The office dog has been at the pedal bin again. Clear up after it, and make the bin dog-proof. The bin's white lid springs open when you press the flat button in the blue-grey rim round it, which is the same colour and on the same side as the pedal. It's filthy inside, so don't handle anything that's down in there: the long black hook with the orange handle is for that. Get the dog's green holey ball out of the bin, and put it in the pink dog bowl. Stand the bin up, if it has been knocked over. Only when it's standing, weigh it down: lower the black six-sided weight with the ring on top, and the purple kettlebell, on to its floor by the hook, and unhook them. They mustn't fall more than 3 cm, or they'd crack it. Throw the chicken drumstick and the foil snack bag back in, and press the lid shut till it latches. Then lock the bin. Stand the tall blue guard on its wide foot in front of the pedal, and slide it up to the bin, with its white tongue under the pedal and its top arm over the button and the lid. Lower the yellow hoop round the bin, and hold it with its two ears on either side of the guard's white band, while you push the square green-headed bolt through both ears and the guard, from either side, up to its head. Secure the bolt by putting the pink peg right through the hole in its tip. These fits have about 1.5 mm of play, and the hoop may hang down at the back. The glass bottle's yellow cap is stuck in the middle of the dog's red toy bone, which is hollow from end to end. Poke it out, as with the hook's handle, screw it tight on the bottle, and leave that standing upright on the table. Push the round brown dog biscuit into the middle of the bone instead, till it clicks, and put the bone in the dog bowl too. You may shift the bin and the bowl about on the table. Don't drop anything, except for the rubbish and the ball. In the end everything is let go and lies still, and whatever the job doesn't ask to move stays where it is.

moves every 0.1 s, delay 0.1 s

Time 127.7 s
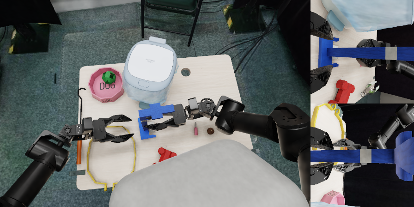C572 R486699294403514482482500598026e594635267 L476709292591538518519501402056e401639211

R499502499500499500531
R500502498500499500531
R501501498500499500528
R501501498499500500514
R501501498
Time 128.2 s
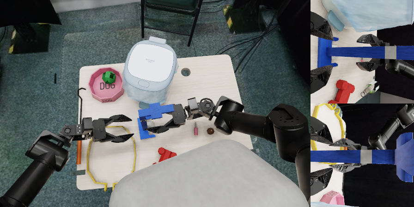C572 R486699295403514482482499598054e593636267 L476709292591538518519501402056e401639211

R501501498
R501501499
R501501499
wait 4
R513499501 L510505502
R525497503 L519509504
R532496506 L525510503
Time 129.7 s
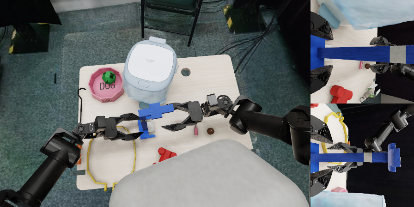C572 R503697297403514482482501598056e602633265 L486714295591538518519501402056e407644214

Re501503496 L508503500499501500460
L503502499499501500460
L501501499500500500460
L502500499500500500471
L502500499500500500475
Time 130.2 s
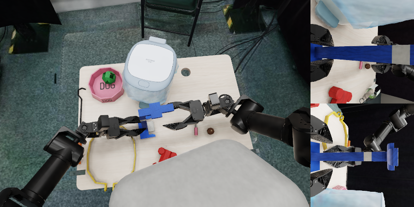C572 R504697298403514482482500598056e603633264 L488715295591538517518501402026e408645215

L501500498500501499475
L501500498500501499475
L501495502500493500490
L500489504500485500490
L500490501500482499490
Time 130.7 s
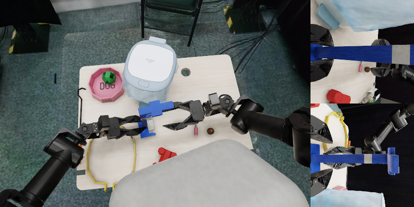C572 R504697298403514482482500598056e603633264 L488714297589539524526501403026e407644212

L500494500500483499490
L501497500500483499490
L500497502500483499490e504502471
L501498501500483499490e508504471
L501497503500482498490
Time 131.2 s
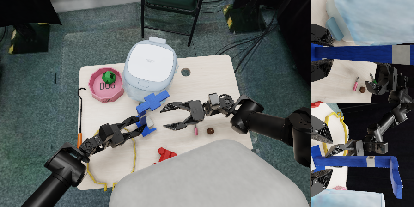C572 R504697298403514482482500598056e603633264 L486713299578539549552501415026e405642200

L501496503500482498490
L501497502500482499490
L502497502500482499490
L503497502500482498490
L502496503501482498490
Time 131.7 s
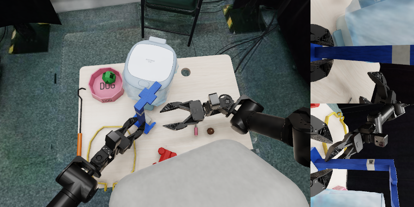C572 R504697298403514482482500598056e603633264 L484713301555539574580501440026e411644189

L502496504501482499490
L502499504500483499490
L503500503500484498490
L503500501500490498490e524508487
L504502500500493499490e519506490
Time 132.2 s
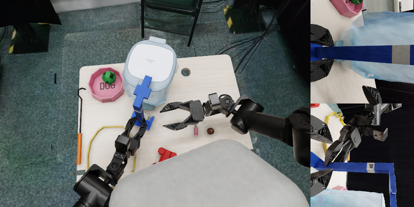C572 R504697298403514482482500598056e603633264 L483713304532539587594501465026e421648182

L499503502501493500490
L501503502501493499490
L502502501500496499490
L503501499
L502500499
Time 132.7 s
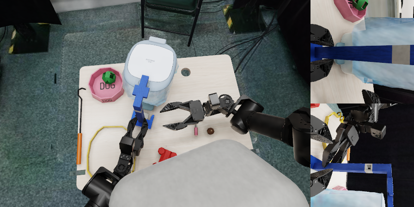C572 R504697298403514482482500598056e603633264 L483715304523538590597501475026e429651180

L502500499
L502500499
L502500499
L502500499
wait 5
L501500502
L501500505
L502500507
L501500508
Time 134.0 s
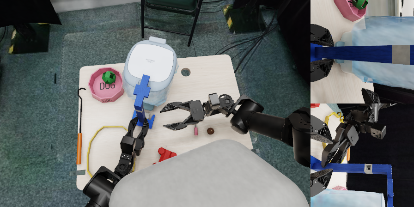C572 R504697298403514482482500598056e603633264 L484715304523538589597501475026e429651180

L501500508
L501500508
L501500508
L501500508
L501500508
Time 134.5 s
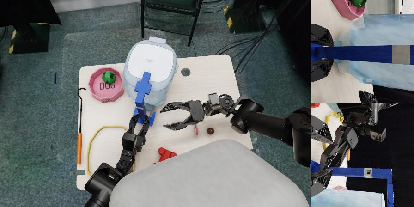C572 R504697298403514482482500598056e603633264 L485715308523538590597501475026e430653182

L501500507
L501500507
L501500508
L500500508
L500500508
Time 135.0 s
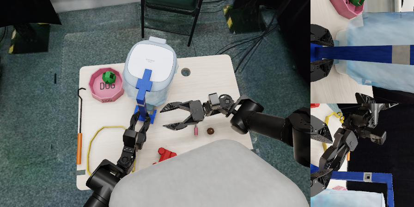C572 R504697298403514482482500598056e603633264 L486715311523538589597501475026e431654184

L501500508
L501500508
L501500508
L500500506
L500500506
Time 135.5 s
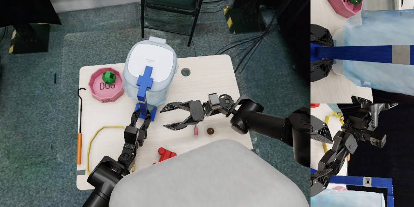C572 R504697298403514482482500598056e603633264 L486715313523538590597501475026e432655187

L500500506
L500500507
L500500506
L500500505
L499500503
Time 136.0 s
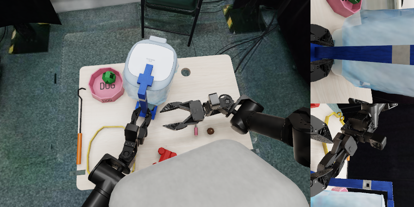C572 R504697298403514482482500598056e603633264 L487715316523538590597501475026e433655188

L499500503
L499500502
L499500502
L499500502
L499500502
L499500502
R515503501499502495500 L499500502500499500525
R529507502498503489500 L499500502500499500525
R535507505498504488500 L499500502500500500523
R533503505499504488500 L498501501500500500510
R534504504499505487500 L498501500
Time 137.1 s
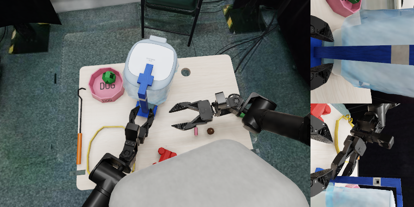C572 R515700298405527485486505599056e613625263 L487714316523538590597500475048e434655188

R531502505499505489500e526477488 L498501500
R530502504499504489500e523479486
R532502505499505488500
R530501506500505489500
R530501505500504488500
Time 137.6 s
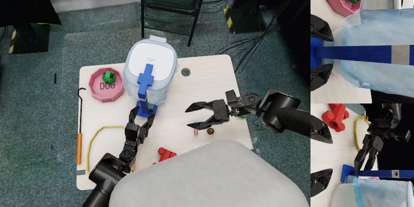C572 R532703300412548492496510599056e625613257 L487715316523538590597500475049e434655188

R533504504499505487500
R530501506500505489500
R530502505499504489500 L497496490
R532503505499505487500 L495492480
R530502505500504488500 L495492478
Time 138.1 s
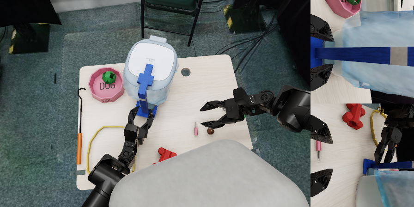C572 R549706302425566497506511599056e632604252 L486713314522538590597500476049e432655187

R529502505500504489500 L495493479500504504500
R533503505499505488500e507492487 L494493479501507507500
R530503505499505488500e506494488 L494495480501508507500
R528502504499504489493 L497498485501509508500
R531503503499504488493 L498500489501510510500
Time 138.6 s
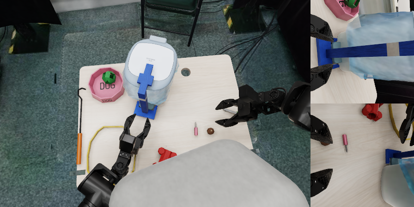C572 R564708304440580501516511598056e636599247 L484710305526539588595507469049e424650181

R531503505500504488494 L499500492501509509500
R529501506500504489495 L499499492501509508500
R532502506499505488500 L498499492502510509500
R530503507500504488500 L498499493502509509500
R529502507500504488500 L498500493501509509500
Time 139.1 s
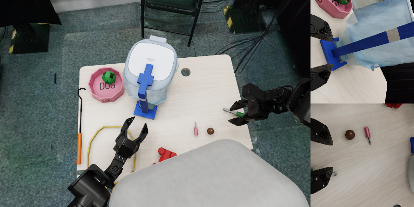C572 R581711305459591502525509596048e637596245 L482711300534542584586523454049e415645182

R532503506500504487500 L499499492501510509500
R529503507500504489500 L498499493502509509500
R529503506500504489500 L498499492502509509500
R533504506499504487500 L498500491501510509500
R530503506499504488500 L498499492501509508500
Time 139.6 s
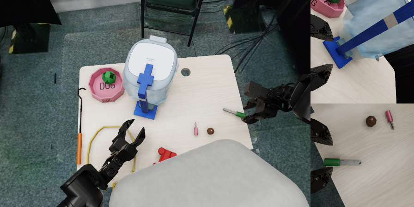C572 R599713308482598504535503594048e637595246 L481711296540547578571538441049e407640185

R513502504500502494500 L497499491502510510500
R503500503 L497499489502513512500
R500500502 L496499488502514514500
R499500502 L496499489502514514500
L497499487502514513500
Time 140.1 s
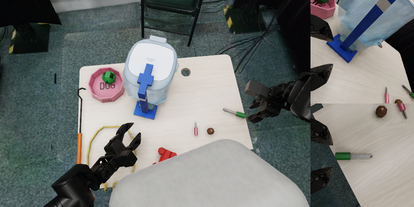C572 R605714309490599503537501593048e636596247 L479711291545555571548552429049e399634189

L496499487502514513500
L495500486502513513500
L495499487502513513500
L496500486502514513500
L495499487502514513500
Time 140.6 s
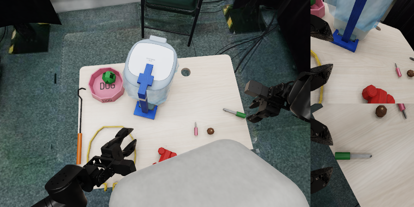C572 R604714309490599504537500593048e636596248 L477711285546563562520561423049e392627193

L495500486502513513500
L495499486502513513500e494490503
L495500484501514513500
L494500484501513513500
L494500484502513513500
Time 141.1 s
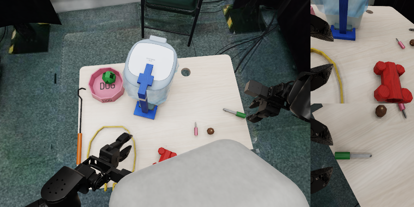C572 R604714309490599504537500593048e636596248 L473711277544574552482563425049e388620196

L495499484502513513500
L494500483502514513500
L494499483502514513500
L493500483502513513500
L494500483502513513500
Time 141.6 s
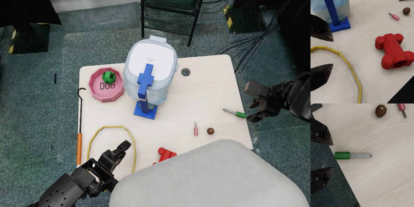C572 R604714309490599504537500593048e636596248 L470711270537581545453558434049e385616198

L494500481501514513500
L493499481501514513500
L492499481502513513500
L492500480502513512500
L493500477501513512500
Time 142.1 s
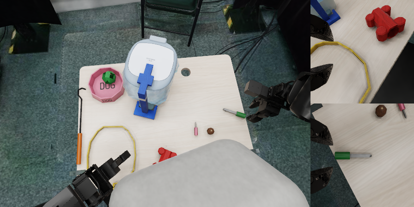C572 R604714309490599504537500593048e636596248 L466711260525588540424543452049e384612199

L491500476501513513500
L491500474501513513508
L490501473501513513508
L489500470501514513509
L489500467501514513505
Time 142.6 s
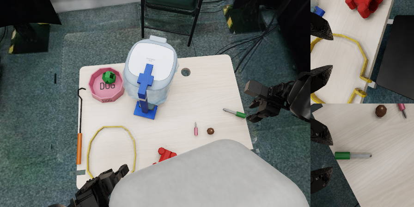C572 R604714309490599504537500593048e636596248 L461711250513592538408525471055e383609198

L487501464500512512500
L487501464500510510500
L489500470500508508500
L491501473499506505500
L493500478499504503500
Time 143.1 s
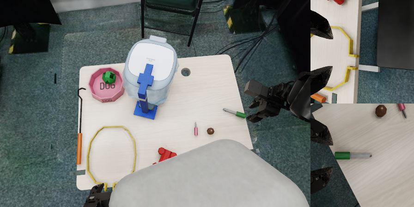C572 R604714309490599504537500593048e636596248 L455711235502592538400505492059e382605197

L493500480499502502500
L494500484500501502500
L495501486
L496501488499501501500
L497500491499502501500
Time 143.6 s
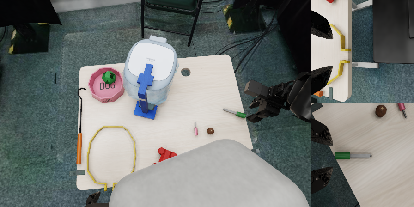C572 R604714309490599504537500593048e636596248 L452711227500593538400502495059e381603196

L498500493
L498500493500501501500
L498500493
L498500493
L498500495
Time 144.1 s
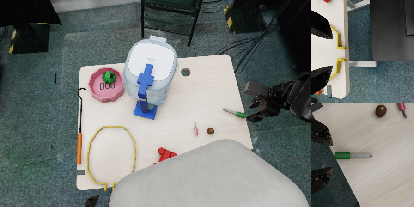C572 R604714309490599504537500593048e636596248 L451711224499593538400500497059e381602196

L499500496
hold
hold
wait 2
R499511500 L500512505
R497522501 L500523511500501500500
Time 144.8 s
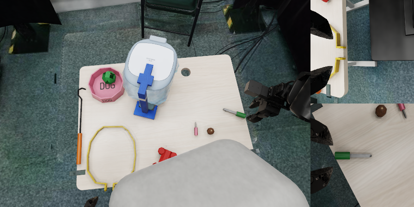C572 R604714310490599504537500593048e636596248 L451712223499593537400500497059e381602195

R497526498 L500524515
R498524497 L500519514
R499518498 L500514510
R499514498 L500510508
R500511499 L501508507
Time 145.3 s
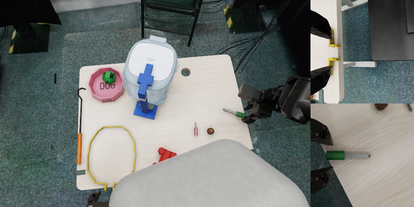C572 R603724310490599504537500593048e633601252 L450721227500593537400500498059e383608194

R500511499 L501508506
R500507498500500500460 L501505505501500500460
R500503498500500500460 L501502503501500500460
R500501498499501500461 L501500502500500500460
R500501498499501500479 L501500502500500500462
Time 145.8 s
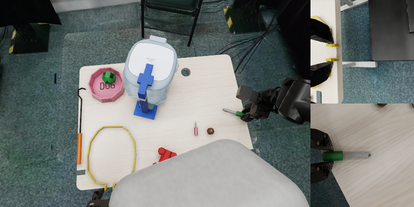C572 R602727310490599504537499593022e632602253 L450724228499593538400500498039e384610194

R501501499500500500479 L500500502500500500462
R501501499500500500479 L500500502500500500461
hold
R501501499
R501501499 L500487503
R501501499 L500475505
R501501499 L501480505
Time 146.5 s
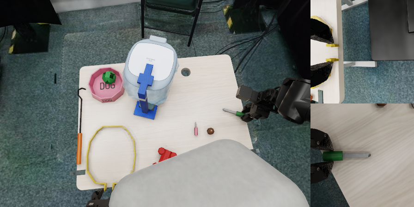C572 R602727310490599504537500593022e632602253 L450723228499593537400500498040e383609194

R501489499 L501480505
R501476499 L500474505
R500474501 L501480504
R499482503 L501493502
R499488501
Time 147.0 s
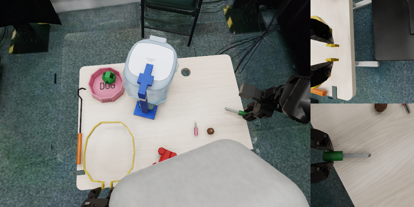C572 R603721309491599504538500593022e634599251 L450712231499593537400500498040e381602197

R500490501
R500491501
R500492501
R500492501
R500492501
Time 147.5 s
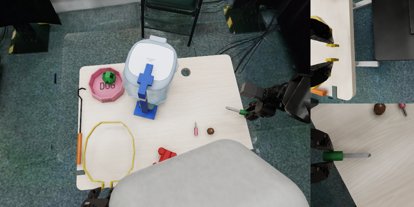C572 R603717309491599504538500593022e635597250 L450712231499593537400500498040e381602197

R500494501
R500496501
R500497501
R500498500
hold
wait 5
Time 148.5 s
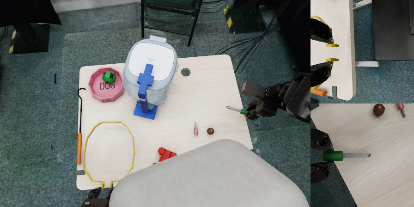C572 R603715309491599504538500593022e635597249 L450711231499593538400500498040e381601198

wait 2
R486493498500499501490 L495495513
R473487497500498502490 L491490525500501500490
R463483498500498503490 L489485538502502500490
R476489500 L493489527
R474489501501498502490 L493489528
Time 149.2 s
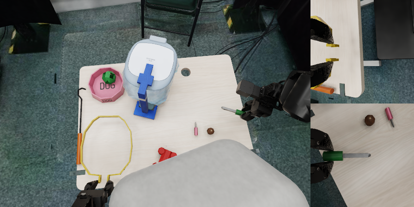C572 R594710307488599503536502593022e635596250 L447708239500593537400500499040e379595202

R471487501501498502490 L492489528501502500490
R462484502502497503490 L489485538502503500490
R475489503502498501490 L492490527
R475489501501498501490 L492488529
R470487501501498501490 L491487529501501500490
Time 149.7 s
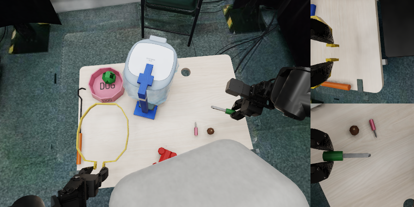C572 R581705307486599503534501594022e633596253 L443704250501593536400501502040e378588206

R462483502502497502490 L488483538503502501490
R474488502502498502490e495507507 L491489527
R475489502e494509508 L492487526
R471489499500498501490 L492483526500502500490
R461485499501497502490 L489477536502502500490
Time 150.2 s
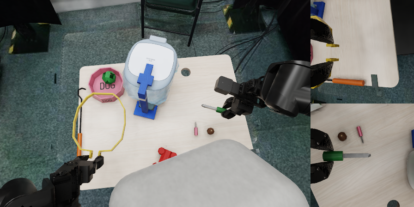C572 R568698307484599505531501595022e630598258 L439698262502593536400501504040e378582208

R475489501 L491484527
R475488502501498501490 L492483524502501501490
R471487500 L492479523500502500490
R462484501501498502490 L490472532502502501490
R474489502 L492480524
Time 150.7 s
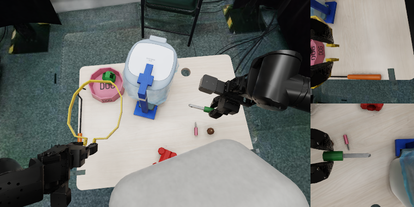C572 R553691305483598505528500596022e624600266 L435689273503593536400501507040e379575209

R476490501 L494479522502502500490e503485503
R472488500500500501490 L493475521e504480502
R462484501e478499522 L489470526502502501490
R476490502e485492517 L493479519
R477489503501499500490 L493478520
